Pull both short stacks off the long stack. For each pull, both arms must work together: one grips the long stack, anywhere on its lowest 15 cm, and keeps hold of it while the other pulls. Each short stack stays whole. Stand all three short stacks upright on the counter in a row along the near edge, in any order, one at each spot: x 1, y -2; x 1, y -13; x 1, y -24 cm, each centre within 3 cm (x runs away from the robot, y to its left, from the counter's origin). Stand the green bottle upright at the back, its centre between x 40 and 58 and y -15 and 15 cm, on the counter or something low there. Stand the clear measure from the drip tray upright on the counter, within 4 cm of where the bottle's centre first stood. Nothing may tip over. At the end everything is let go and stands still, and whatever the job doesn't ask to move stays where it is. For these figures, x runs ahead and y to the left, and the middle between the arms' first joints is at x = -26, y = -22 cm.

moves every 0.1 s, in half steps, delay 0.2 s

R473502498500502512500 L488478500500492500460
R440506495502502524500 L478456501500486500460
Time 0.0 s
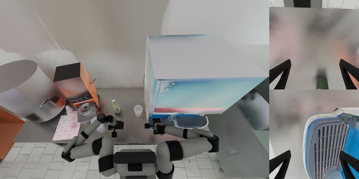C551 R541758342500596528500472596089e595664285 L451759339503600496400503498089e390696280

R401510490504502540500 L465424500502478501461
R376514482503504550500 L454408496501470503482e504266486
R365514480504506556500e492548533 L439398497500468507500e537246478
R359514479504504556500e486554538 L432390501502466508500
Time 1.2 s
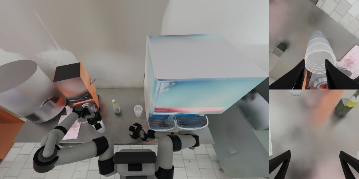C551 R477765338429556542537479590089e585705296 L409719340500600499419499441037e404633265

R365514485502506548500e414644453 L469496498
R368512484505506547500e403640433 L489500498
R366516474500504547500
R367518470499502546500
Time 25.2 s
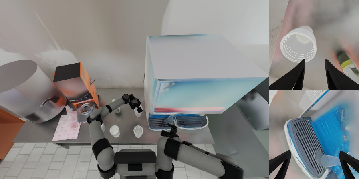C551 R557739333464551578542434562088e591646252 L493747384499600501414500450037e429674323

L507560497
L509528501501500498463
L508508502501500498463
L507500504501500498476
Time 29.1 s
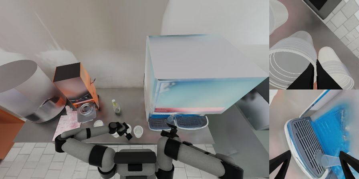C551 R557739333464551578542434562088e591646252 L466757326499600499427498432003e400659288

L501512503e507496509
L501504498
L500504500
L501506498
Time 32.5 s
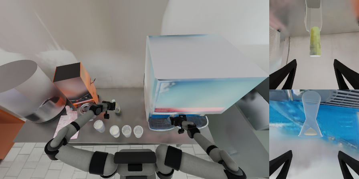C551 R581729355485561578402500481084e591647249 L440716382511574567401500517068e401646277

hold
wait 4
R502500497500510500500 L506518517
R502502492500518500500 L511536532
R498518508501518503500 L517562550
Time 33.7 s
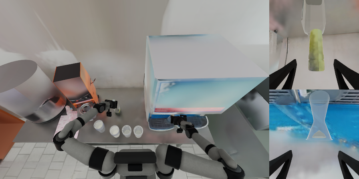C551 R584735359498561579400500498084e593648254 L442728394512574567401500517068e403652289

R491530532 L501506510
R491516515499498502460 L499500502499498502460
R494506506499498502460 L499500502499498502460
R495502501499498502460 L500500500500498500460
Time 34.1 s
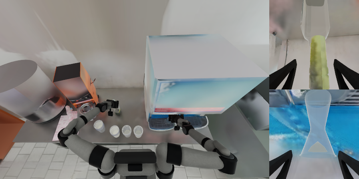C551 R583740366498561579400500497070e595652263 L444731396512574567402500517056e404655294

R495502501500498500460 L497500501500498500464
R493502500500498500460 L497500501499498502470
R493500500499498502460 L498500499499500502470
R494502499 L498502499500500500470
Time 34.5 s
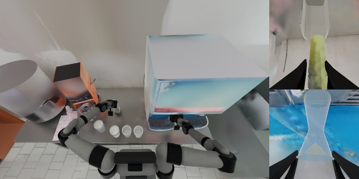C551 R583740366498561579400500497061e595652263 L444730396512574567401500517030e404655294

R495486485 L498488499
R497472473 L498472499
R501454452 L501460498
R508440440 L500448504
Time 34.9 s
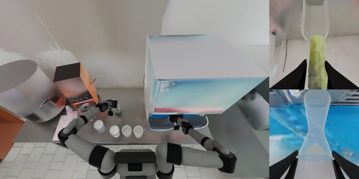C551 R582739364497561579400499497061e594651260 L444730395511575565401500517030e404655293

R508446444 L502450513505500499490
R505454456 L505458515507500500490
R501476475 L506472510505500499490
R498492487 L504478509e495502497
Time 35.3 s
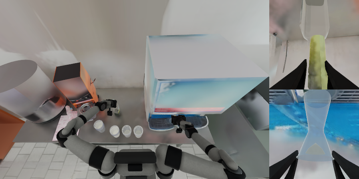C551 R583729355498561579400500497061e591647249 L443727394511576564401500517031e404653292

R500502493 L504478509
R497502493 L503478511505500499490
R497502493 L500486507
R496502495 L500488507
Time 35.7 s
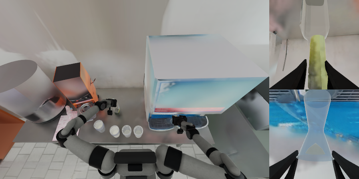C551 R583727354498561579400500497061e590646246 L443725395511576565401500516031e403653292

R498500496 L501490505
L500492504
L501494503
hold
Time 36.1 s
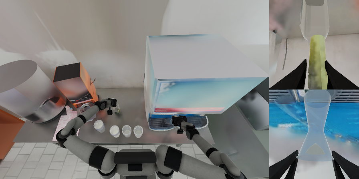C551 R583728353497561579400500497061e590646246 L443724396511575566401500516031e403653292

hold
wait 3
R488498474 L499502530500498500490
R475496448 L500502558500494500490
R442492438500504500490 L504502600500490500490
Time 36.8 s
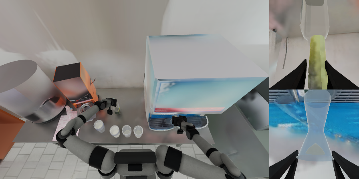C551 R581728350497561579400500496061e588645242 L443723399510574566401500515031e406655297

R417484444501506498490 L509506619497488501490
R389482471501508498490 L516510630498488499490
R387484494502510497490 L520514628497488501490
R380486506501510498490e524530521 L524520616496490500490e610560600
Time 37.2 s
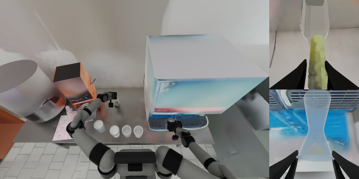C551 R565726340498562578400499499061e585646235 L441722421503573568400500506031e415661310

R370488507500506500490 L530518602497494498490e639548592
R422482514 L533526554496500495490
R420474518508500495490 L544544512493506496490
R402484512504508498490 L534550497493506496490
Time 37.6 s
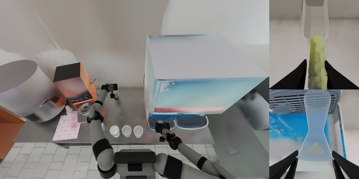C551 R542724341501562578400499502061e587648242 L439723442496572569400498496030e432669325

R366486511502504497490 L514538499
R362478518503504495490 L509524501
R358490516499508495490e409452720 L509510501
R352490522499508495490e394486714 L510502499
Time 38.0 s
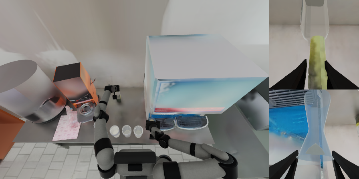C551 R524722343507561579401497511061e584642268 L441731441498575567400500497030e438672328

R350496525498508499490 L514502499500504500532
R371508526494512499490 L514502499500504500532
R376502529497514498490 L513504498498504499529
R373498529498514499490e355508579 L510514492496502500509
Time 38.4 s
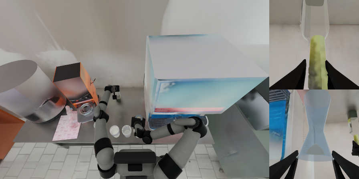C551 R493718350514560578402499519061e560640303 L442729443498573569400500498056e437672328

R373502534497514501490e355504553 L508496475
R372496543500512500490 L500476456
R379500559502510501490 L475430444502502501500
R395518568497508498490e395536524 L456400437503502502500
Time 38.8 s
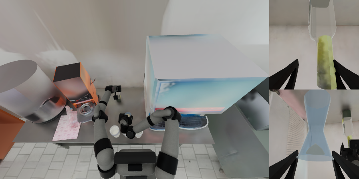C551 R472716358520560577404498527061e540644315 L447730437501575566400501501061e433669324

R413532581495506497490e413544518 L433404432501508503500
R414528591 L422412435501514503500e427454431
R423538594 L417422432499518502500e435462433
R434548596 L418422435499518502500
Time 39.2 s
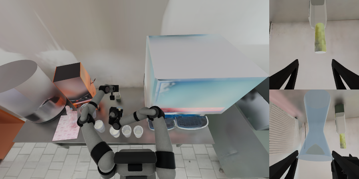C551 R455720376525560576405500531061e522652320 L439710425506574567400501508061e418658313

R447576578e426572503 L435442445499514502500
R456600558e429584498 L451450457501510503500
R476626525 L473482475499506502500
R485630510 L488502488
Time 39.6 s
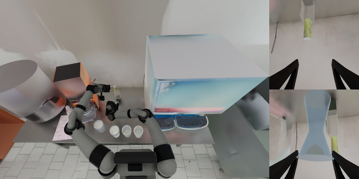C551 R447733395525560576405500532061e511666322 L426696415513573568402500518061e410652303

R491618499 L498508496
R490600497 L500508496
R487572490 L500510496
R488552488 L499508497
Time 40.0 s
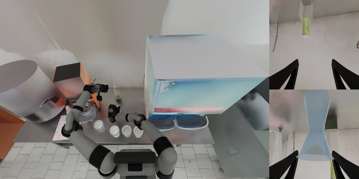C551 R447758397525561575405501531061e504682321 L425695414513573567402500519061e409651301

R489524491 L498504499
R493508496e500516500
R496504495499502502514e503512502
R499504495498504503514
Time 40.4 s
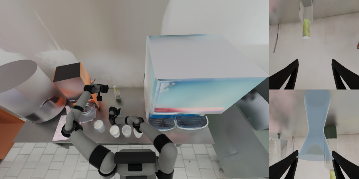C551 R445761397524560576404500530061e502687320 L425695414513573567402500520061e409651301

R507506497497506501513
R505504499
R504502498
hold
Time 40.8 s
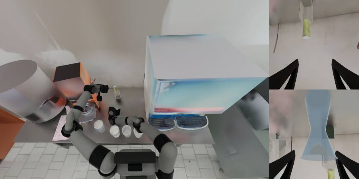C551 R444762396523561576405499530073e503688320 L425695414513573567402500520061e409651301

hold
R496482491
R493464480
R486436469
